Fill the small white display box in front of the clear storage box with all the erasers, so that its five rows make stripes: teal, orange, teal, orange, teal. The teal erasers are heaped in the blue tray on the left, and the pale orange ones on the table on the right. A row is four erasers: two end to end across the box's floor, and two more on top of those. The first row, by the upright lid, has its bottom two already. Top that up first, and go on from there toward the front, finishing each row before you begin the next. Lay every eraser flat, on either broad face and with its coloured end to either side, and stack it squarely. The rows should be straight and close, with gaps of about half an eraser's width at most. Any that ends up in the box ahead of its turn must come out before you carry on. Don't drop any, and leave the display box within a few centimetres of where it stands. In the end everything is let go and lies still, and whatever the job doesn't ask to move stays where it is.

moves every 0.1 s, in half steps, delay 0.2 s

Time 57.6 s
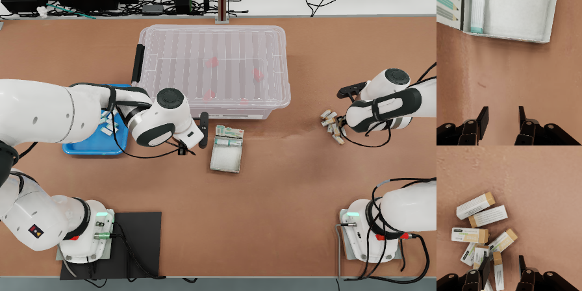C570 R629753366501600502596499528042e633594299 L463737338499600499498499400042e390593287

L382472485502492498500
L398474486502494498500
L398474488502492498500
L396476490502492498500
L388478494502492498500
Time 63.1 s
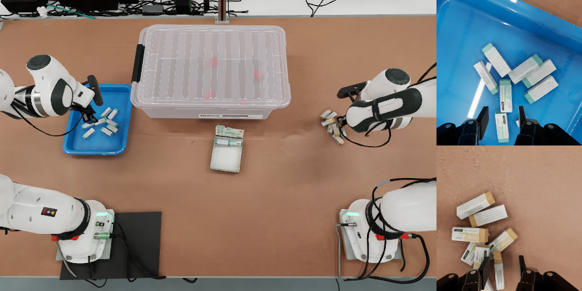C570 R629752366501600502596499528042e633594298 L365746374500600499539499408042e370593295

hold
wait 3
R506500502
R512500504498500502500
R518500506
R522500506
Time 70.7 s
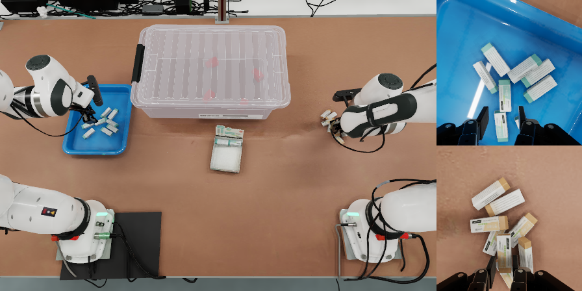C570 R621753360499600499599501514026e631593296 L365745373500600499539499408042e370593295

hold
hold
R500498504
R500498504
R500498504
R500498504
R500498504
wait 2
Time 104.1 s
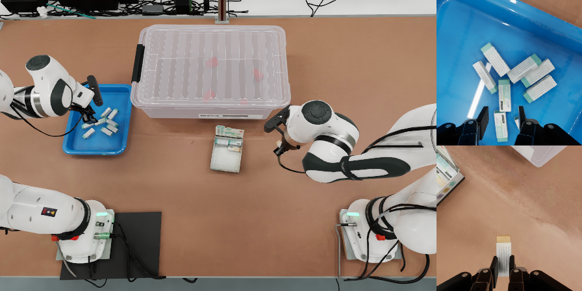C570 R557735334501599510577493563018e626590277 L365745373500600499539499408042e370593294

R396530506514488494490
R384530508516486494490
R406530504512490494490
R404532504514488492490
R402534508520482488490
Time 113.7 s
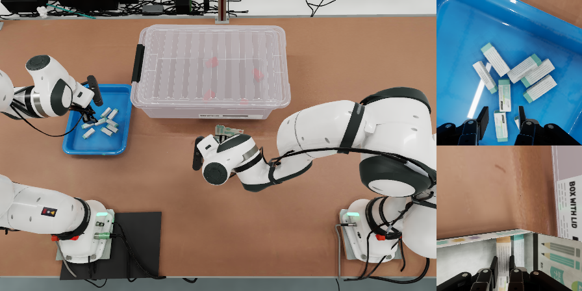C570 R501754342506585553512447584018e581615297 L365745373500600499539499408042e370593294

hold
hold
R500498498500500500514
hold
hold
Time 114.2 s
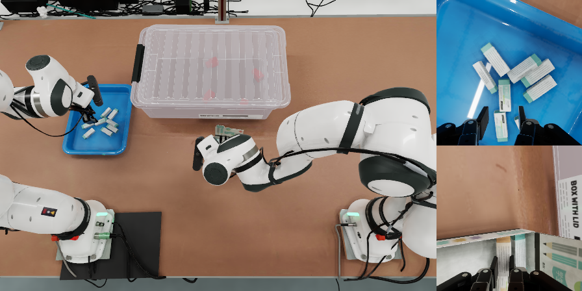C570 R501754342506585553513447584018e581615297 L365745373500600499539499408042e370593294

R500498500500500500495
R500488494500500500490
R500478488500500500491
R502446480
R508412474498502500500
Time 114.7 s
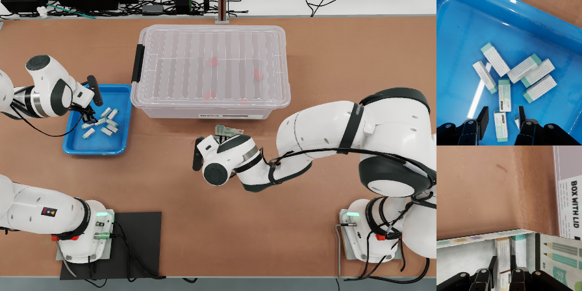C570 R500754342506585553512447584021e581615296 L365745373500600499539499408042e370593294

R536388456486506502500
R566376442476508504500
R598398452470508504500
R618426471470508504500
R628454483470508506500
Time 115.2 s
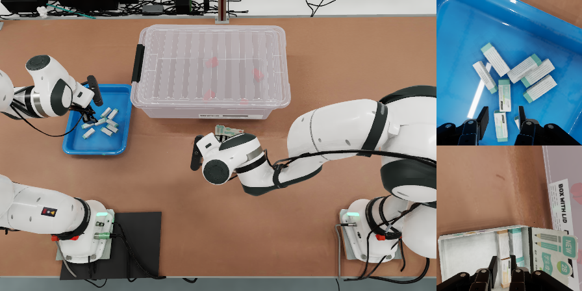C570 R501742336504588547517453586021e588608293 L365745373500600499539499408042e370593294

R598476488476506504500
R592486490478506504500
R590488490476506504500
R596490492472506506500
R580486496478504504500
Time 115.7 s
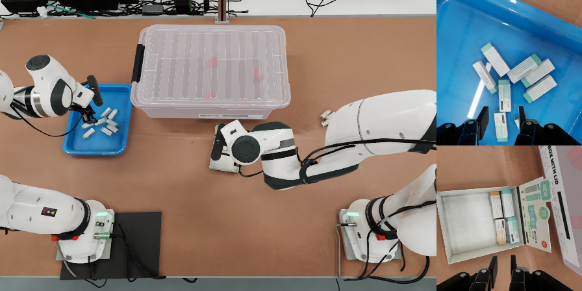C570 R519735335504594533525467591021e604597289 L365745373500600499539499408042e370593294

R584484502480504504520
R586484500478506506520
R594486500474506506519
R576484502482504506505
R580486506482504506500
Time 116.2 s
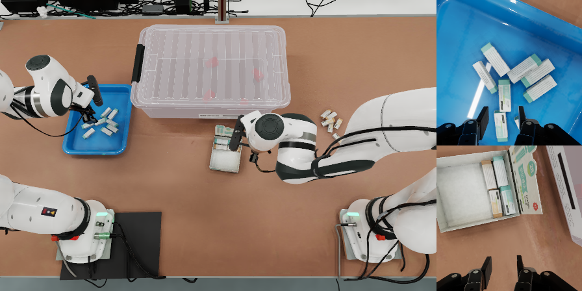C570 R534736336503598518532482593039e612594287 L365745373500600499539499408042e370593294

R584488506480506506500
R594490508478508506500
R576488510484506506500
R580488510488506504500
R582488506492506504500
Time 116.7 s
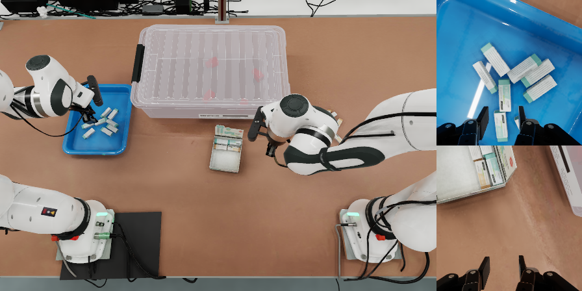C570 R549737338501600505538495592042e619592284 L365745373500600499539499408042e370593294

R592490506492506504500
R576488504494504504500
R578486506496506504500
R580488508498506504500
R590490510500508504500
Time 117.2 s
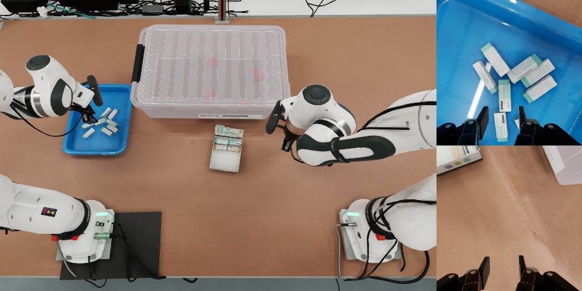C570 R563738341501600500544499590042e624591281 L365745373500600499539499408042e370593294

R572488508500506506500
R574488514500506506500
R576488518500506506500
R586490524500508506500
R568490520500504506500
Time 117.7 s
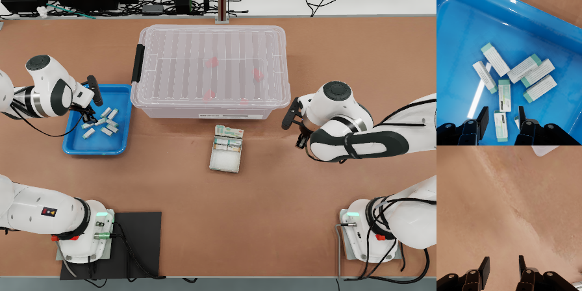C570 R578738343501600499550500587042e628590279 L365745373500600499539499408042e370593294

R572492520500506506500
R574492522500506506500
R574494522502508504500
R584494524502510504500
R590496522502512504500
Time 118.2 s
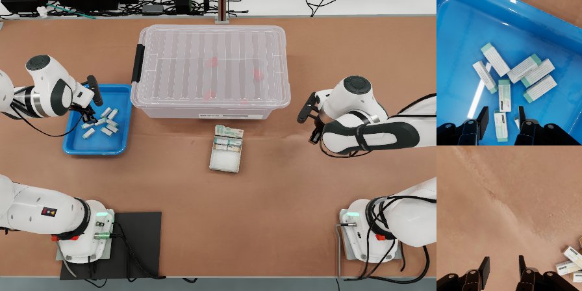C570 R591740348500600499556501583042e631589278 L365745373500600499539499408042e370593294

R570492516502506504500
R568494512502508504500
R568494510502510504500
R570496504502512504500
R572498502502512504500
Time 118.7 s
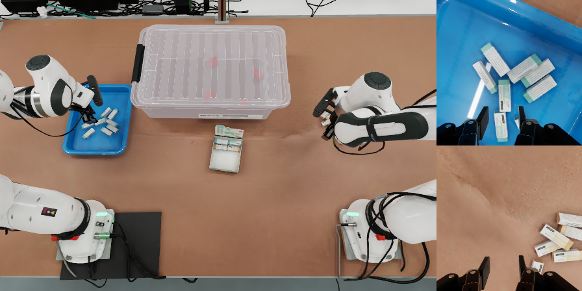C570 R605741352499600498564502577042e634589279 L365745373500600499539499408042e370593294

R564498498502514504500
R556498496502514502500
R538494496502508502500
R532496498502508502500
R530496500502508502500
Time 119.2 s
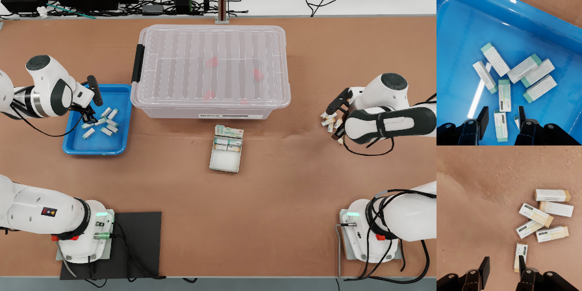C570 R616743352497600498573503569042e635589279 L365745373500600499539499408042e370593294

R526496502502508502500
R524498502502510502500
R520502502502510502500
R520504502500512502500
R516510502500512502500
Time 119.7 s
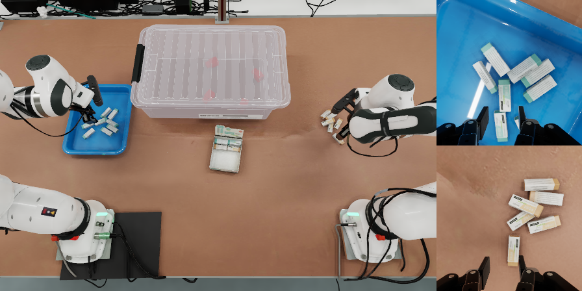C570 R621744352497600498576503564042e636589279 L365745373500600499539499408042e370593294

R514514504500512502500
R510514504500508502500
R506512504500506502500
R504510504
R504508504
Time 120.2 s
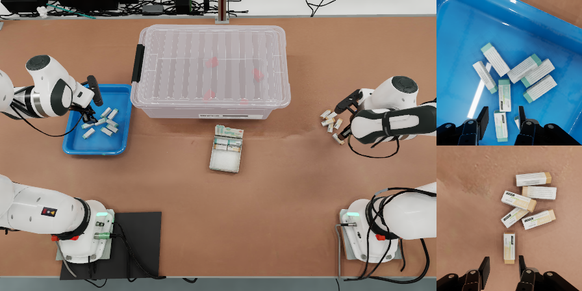C570 R623745352497600499580503560042e636589280 L365745373500600499539499408042e370593294

R502506504
R502504504
R502504504
R502504504
R502502504
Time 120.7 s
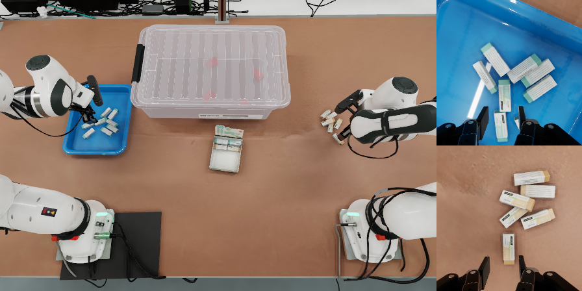C570 R623746352496600499581504559042e636590281 L365745373500600499539499408042e370593294

R502500504
R500498504
R498498504
R498498504
hold
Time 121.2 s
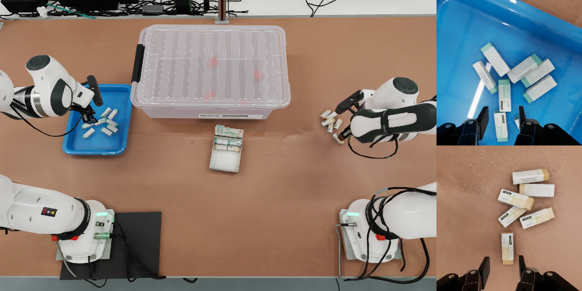C570 R624746352496600499581504559042e636590282 L365745373500600499539499408042e370593294

hold
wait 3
R500516502500500498500
R500530504502500496500
R500530506
R498534506
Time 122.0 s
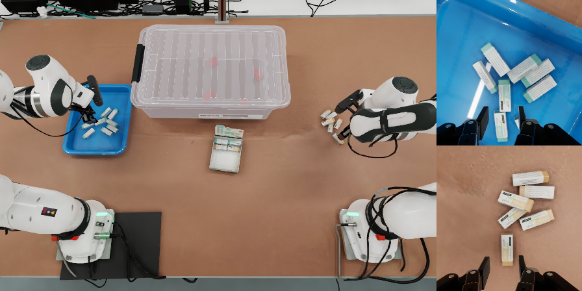C570 R623747352496600499580504559042e635590283 L365745373500600499539499408042e370593294

R498534504
R496524506502500498500
R496522504502500496500
R494520504
R494514504
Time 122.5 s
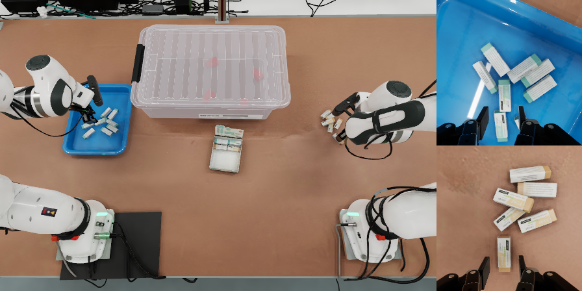C570 R624752353498600499581502559042e633591290 L365745373500600499539499408042e370593294

R492514502
R492514502504502498500
R492514500
R492516496502504498500
R492512494
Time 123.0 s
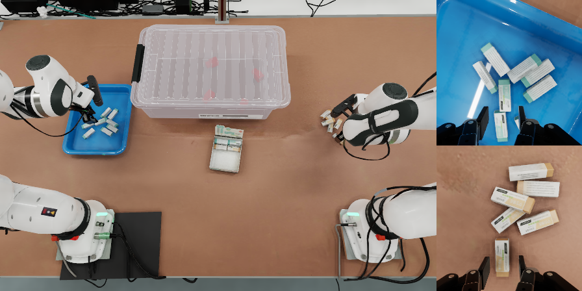C570 R624755353499600499580501560042e631592294 L365745373500600499539499408042e370593294

R492506496
R492502500
R490500502
R490498502
R490498502
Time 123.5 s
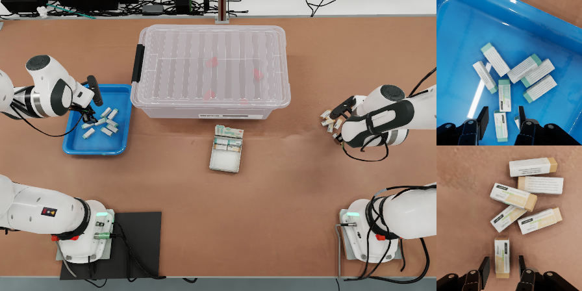C570 R625757352500600499580501560042e630593296 L365745373500600499539499408042e370593294

R492500500
R496500498
hold
R504500496
R504500496
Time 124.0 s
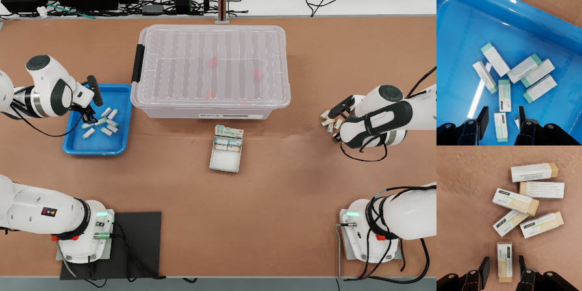C570 R623757353500600500581500559042e630593296 L365745373500600499539499408042e370593294

R504500496
R502500496
hold
hold
hold
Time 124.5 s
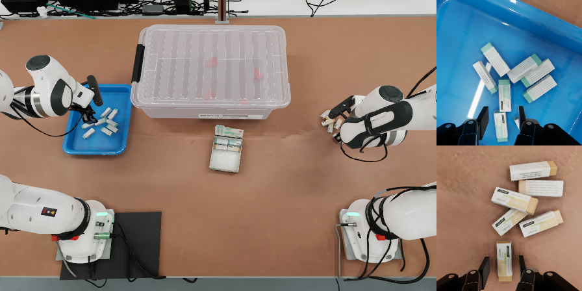C570 R623757352500600500581500558042e630593296 L365745373500600499539499408042e370593294

hold
hold
R502498500500498500460
R502498500500498500460
R500498500500498500461
R500498500500498500477
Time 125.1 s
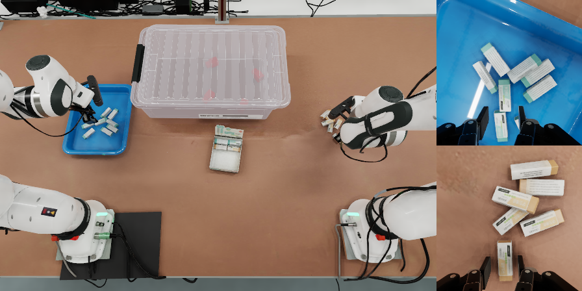C570 R623757352500600500581500558031e630593296 L365745373500600499539499408042e370593294

R500498500500498500482
R500498500500498500482
R500474500500498500482
R500448500
R474410494
R446376488500498502490
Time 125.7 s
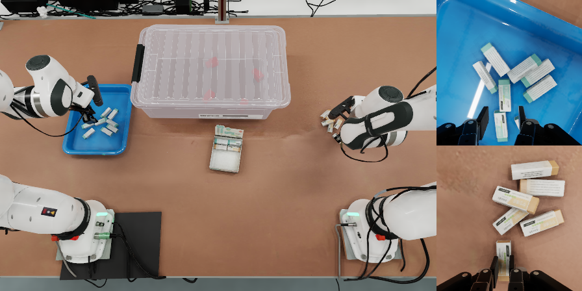C570 R624757352500600500580500559018e631593294 L365745373500600499539499408042e370593294

R418386482502496502490
R404408478502492502490
R400440470502492502490
R422468470500494500490
R424480472498494500490
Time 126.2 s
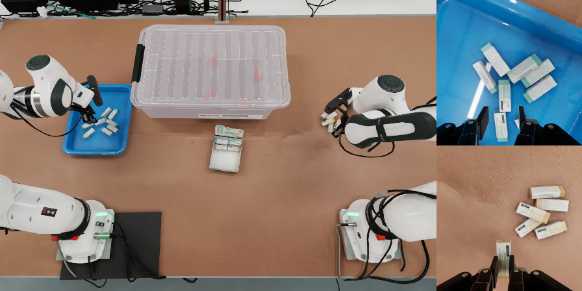C570 R613742351500600500578500563018e635589278 L365745373500600499539499408042e370593294

R420480474498494502490
R410476474498494502490
R420476480
R416472482498496502490
R412470482498496502490
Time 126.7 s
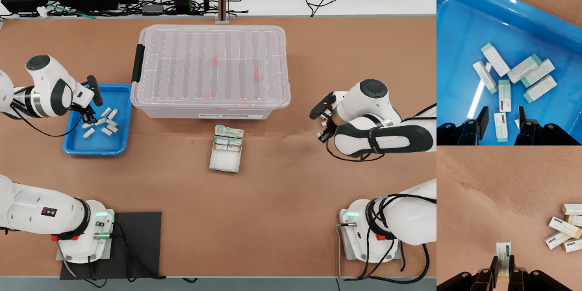C570 R599740346500600501573499568018e635589274 L365745373500600499539499408042e370593294

R402470480498494502490
R416472482
R412474480496496500490
R410478482496496500490
R400478480496494500490
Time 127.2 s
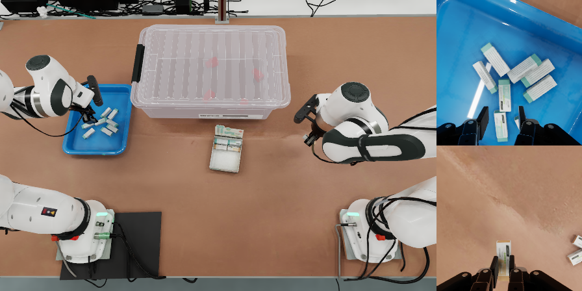C570 R584736343499600502569499573018e633589273 L365745373500600499539499408042e370593294

R412484484494496500490
R408490482494496500490
R404494484492496500490
R394496484492494500490
R406500484492496500490
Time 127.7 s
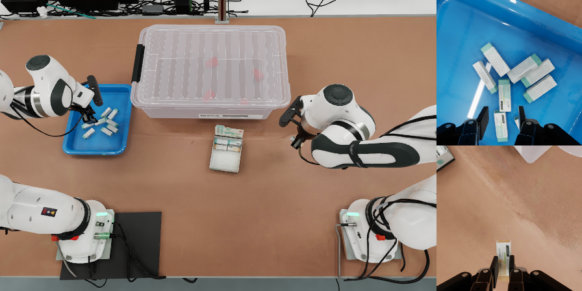C570 R570732340499600504564498577018e631589273 L365745373500600499539499408042e370593294

R402502486492496498490
R398502486494496498490
R390502486496494498490
R406502488496496498490
R406506492500494496490
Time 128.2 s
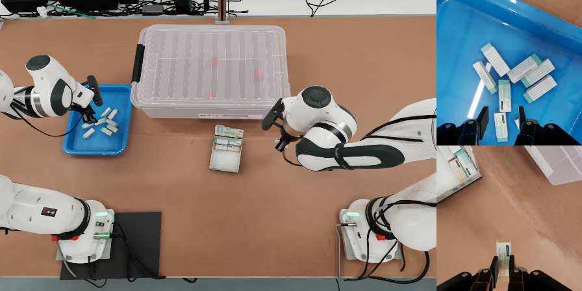C570 R555731337498600503560498580018e625590277 L365745373500600499539499408042e370593294

R404508498504492494490
R398510498508492494490
R388516500510490494490
R386520502512488494490
R388526508512486494490
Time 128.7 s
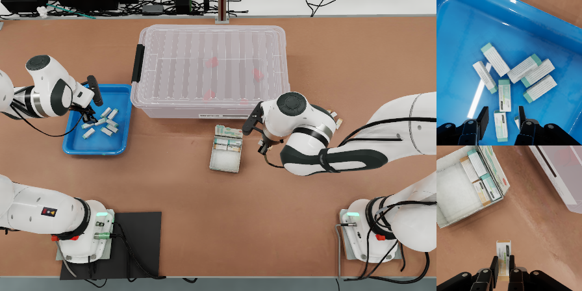C570 R539731336499600508554494584018e618592282 L365745373500600499539499408042e370593294

R392530512514486494490
R402534514514486494490
R410536514514486492490
R422536514510486492490
R432534514508486492490
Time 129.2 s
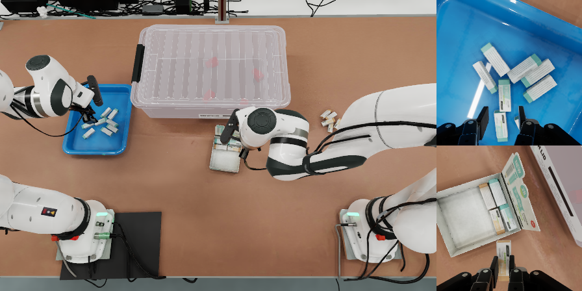C570 R522734337500598519544483588018e608596290 L365745373500600499539499408042e370593294

R450526514504492494490
R458526514502492494490
R466524514500492494490
R470520512500492494490
R474522510500490494490
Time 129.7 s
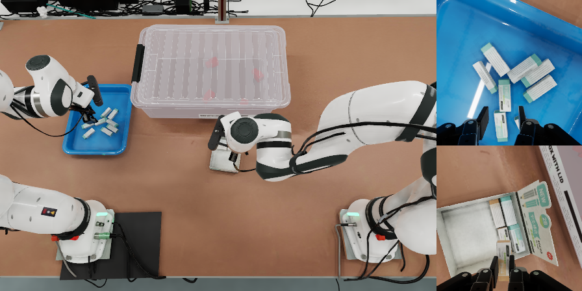C570 R514739338500597523535478591018e601601294 L365745373500600499539499408042e370593294

R476522510500488494490
R478522508500486494490
R482518508500490494490
R482520508498492496490
R484520508498492496490
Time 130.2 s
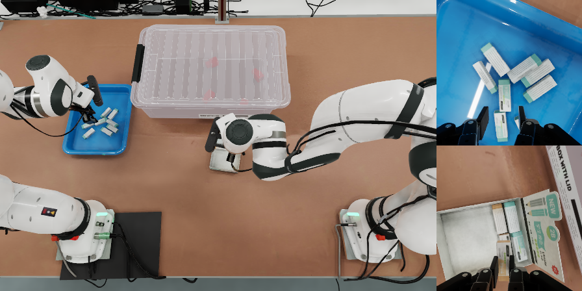C570 R511742338501597524530477593018e598603297 L365745373500600499539499408042e370593294

R484520508498492496490
R484516508500494496490
R484512508
R484508506
R486506506
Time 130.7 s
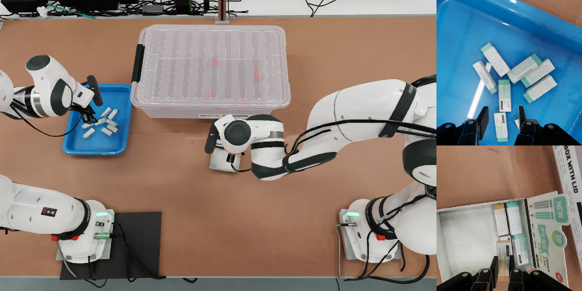C570 R511744339501597524527477594018e596604298 L365745373500600499539499408042e370593294

R486504506
R490506506
R494506504
R496504502
hold
